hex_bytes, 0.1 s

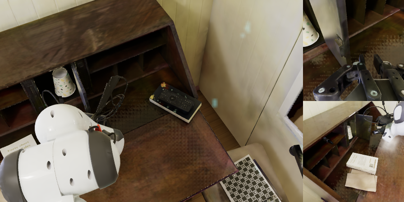R -200 1120 680, 13 51 85, 99 2 -17, 20. Camera 1198, 0 83 56, 100 0 0

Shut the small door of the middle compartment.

7FB76A7F88177FC7E4C30
